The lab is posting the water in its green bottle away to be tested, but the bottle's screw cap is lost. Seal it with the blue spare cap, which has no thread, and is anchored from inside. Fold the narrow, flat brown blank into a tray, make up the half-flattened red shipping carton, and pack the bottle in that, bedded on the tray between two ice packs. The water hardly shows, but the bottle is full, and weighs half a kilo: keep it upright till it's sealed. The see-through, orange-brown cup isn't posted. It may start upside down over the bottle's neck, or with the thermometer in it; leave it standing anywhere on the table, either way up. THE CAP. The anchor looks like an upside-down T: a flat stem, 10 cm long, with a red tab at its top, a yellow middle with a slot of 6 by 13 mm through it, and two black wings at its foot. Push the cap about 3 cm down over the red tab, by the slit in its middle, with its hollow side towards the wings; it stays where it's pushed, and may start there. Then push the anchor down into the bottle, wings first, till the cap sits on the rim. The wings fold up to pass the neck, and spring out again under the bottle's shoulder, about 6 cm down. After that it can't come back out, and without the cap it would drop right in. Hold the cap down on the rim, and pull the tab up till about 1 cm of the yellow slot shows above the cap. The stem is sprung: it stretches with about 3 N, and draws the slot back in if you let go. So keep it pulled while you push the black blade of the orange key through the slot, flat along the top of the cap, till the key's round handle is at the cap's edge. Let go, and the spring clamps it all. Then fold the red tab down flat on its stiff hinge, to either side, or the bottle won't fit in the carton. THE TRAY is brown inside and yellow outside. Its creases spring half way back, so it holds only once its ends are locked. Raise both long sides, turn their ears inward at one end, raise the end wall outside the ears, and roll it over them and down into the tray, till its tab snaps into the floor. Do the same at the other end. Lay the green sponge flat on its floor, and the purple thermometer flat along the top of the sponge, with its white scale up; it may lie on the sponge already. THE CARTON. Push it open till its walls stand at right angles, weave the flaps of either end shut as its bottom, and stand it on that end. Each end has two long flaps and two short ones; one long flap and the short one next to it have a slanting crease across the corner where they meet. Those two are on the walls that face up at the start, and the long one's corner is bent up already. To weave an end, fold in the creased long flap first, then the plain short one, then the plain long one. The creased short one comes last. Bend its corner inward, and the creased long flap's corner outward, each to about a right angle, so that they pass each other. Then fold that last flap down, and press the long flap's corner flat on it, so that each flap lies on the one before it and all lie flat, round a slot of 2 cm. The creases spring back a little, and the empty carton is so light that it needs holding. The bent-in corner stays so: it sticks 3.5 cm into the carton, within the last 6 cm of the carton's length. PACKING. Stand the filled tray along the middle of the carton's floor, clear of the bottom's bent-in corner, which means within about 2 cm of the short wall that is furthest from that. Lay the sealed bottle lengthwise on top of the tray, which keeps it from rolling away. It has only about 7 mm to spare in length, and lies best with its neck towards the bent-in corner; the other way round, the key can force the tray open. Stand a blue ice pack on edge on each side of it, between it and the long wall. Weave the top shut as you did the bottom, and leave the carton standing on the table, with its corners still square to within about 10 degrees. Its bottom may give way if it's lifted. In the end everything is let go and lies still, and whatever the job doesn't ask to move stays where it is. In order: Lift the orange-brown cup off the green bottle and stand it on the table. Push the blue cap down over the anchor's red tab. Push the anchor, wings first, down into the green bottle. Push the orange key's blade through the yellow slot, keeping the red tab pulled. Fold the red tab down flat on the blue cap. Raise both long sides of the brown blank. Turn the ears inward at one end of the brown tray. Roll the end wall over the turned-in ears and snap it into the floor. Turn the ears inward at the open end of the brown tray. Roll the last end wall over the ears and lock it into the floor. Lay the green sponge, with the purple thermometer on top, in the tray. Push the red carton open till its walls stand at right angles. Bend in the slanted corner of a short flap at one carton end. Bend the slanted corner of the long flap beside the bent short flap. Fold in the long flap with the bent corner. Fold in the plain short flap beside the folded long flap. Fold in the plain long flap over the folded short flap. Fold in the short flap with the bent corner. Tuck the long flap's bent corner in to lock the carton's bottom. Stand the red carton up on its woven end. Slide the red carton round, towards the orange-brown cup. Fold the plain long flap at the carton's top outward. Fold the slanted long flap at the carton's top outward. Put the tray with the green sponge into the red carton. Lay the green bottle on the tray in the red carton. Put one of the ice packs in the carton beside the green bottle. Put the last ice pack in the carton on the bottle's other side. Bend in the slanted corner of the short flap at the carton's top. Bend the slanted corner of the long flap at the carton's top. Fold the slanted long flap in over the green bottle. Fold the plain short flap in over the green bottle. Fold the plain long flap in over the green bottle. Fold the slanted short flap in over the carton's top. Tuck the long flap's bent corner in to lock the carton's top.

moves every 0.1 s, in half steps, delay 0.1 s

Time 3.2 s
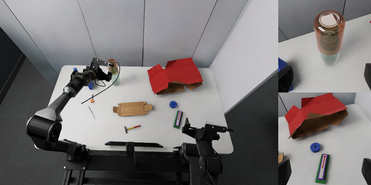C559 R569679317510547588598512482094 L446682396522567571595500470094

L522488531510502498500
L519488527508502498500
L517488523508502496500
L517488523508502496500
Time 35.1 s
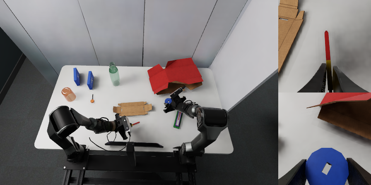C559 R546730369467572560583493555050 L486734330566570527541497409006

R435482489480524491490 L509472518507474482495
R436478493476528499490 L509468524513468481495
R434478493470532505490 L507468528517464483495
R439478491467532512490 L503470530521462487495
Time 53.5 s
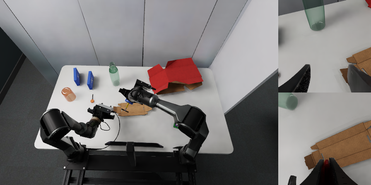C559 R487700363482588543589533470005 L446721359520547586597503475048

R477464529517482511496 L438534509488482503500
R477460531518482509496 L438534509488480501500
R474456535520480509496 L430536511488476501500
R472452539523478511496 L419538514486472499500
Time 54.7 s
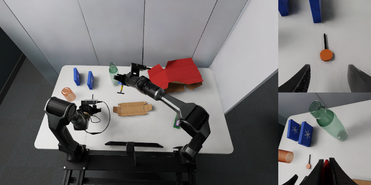C559 R476678382453562563586550515005 L418733366493558581600500509048

R472462539528484501496 L498506498
R470456544532484500496 L498508498
R464448548536482502496 L496508496
R470460540530486503496 L496508496
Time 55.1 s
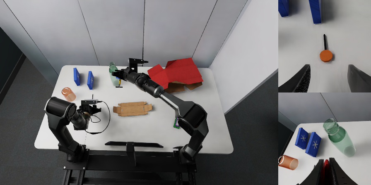C559 R472671389447551567583547530005 L418733367493558581600500509048

R470456544534486500496 L496508496
R468450548538486500496 L496508496
R474460537532488500496 L496508496
R472462541536490498496 L496508496
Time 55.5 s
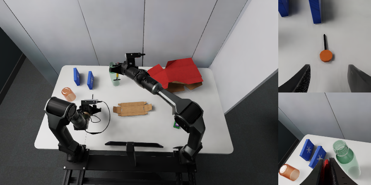C559 R468664396441539571580541544005 L418733367493558581600500509048

R466462548540490498496 L496506496
R461466558548490496496 L498506496
R461470562552490493496 L498504498
R472482541536492496496
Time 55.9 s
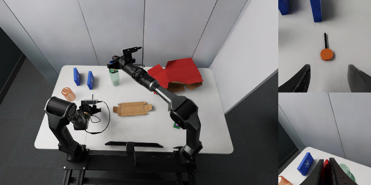C559 R463658404438524575578529555005 L417733366492559581600500509048

R474488537532490494496
R479492523520492497496
R485494515514494497496
R490498504508496498496
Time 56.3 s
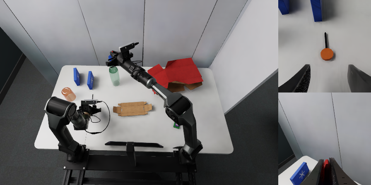C559 R460657410435515575576520562005 L417733366492559580600500510048

R492498500506498498496
R492498500506498498496
R492498500506498498496
R494498500
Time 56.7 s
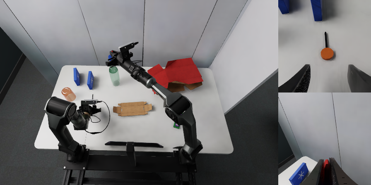C559 R460656410435515575576519562005 L417734366492559580600500510048

R494500500
R494500500
R492500500
R492500500
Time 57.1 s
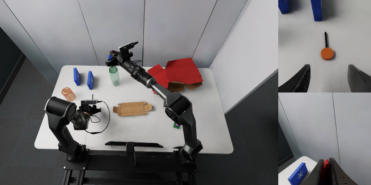C559 R460656410435515575576518562005 L417734366492559580600500510048

R494500500
R494500500
R492500500
R492500500
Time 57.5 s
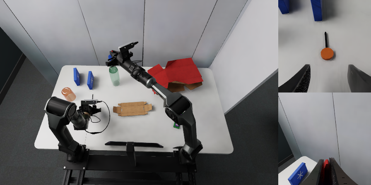C559 R460656410435515575576518562005 L417734366492559580600500510048

R485498513514498499496
R477496523522496499496
R475496529526498499496
R481498523520500499496
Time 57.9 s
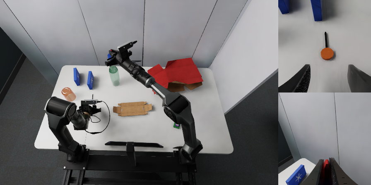C559 R458656412434511574575513565005 L417734366492559580600500510048

R485496519518500499496
R485492515518498499496
R485492515520498501496
R485492517520498499496
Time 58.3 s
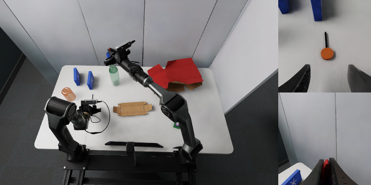C559 R456656415434505575575508566005 L417734366492559580600500510048

R487494517518498499496
R487494517518498499496
R491494512514498499496
R492494506510498500496
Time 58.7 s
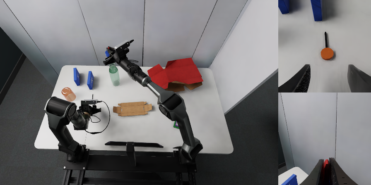C559 R454656418433500575575503567005 L417734366492559580600500510048

R494496502508498500496
R494496500506498500496
R496496502
R496496502
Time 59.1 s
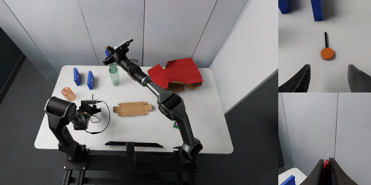C559 R454656418433499574574500567005 L417734366492559580600500510048

R496498502
R496500502
R496500500
R496500500
R496500500
R496500500
R496500500
R496500500
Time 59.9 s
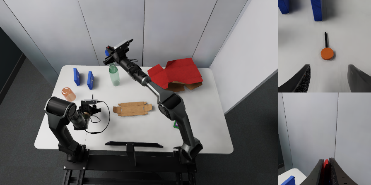C559 R454656418433498574574500567005 L417734366492559580600500510048

R496500502
R496500502
hold
hold
hold
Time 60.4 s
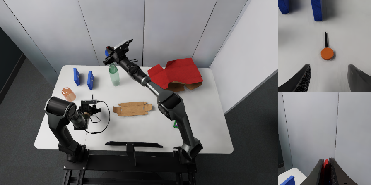C559 R454656418433498574574500567005 L417734366492559580600500510048

hold
hold
hold
hold
hold
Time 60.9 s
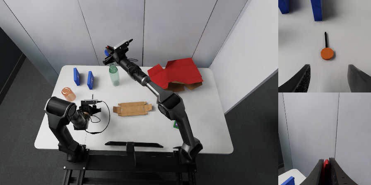C559 R454656418433498574574499567005 L417734366492559580600500510048

L497512520
L494524538
L496528546
L500518540
L502512534
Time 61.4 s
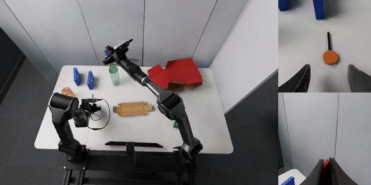C559 R454656418433498574574499567005 L416738371491561579599500511048

L499510528
L501510524
L501506520
L503504518
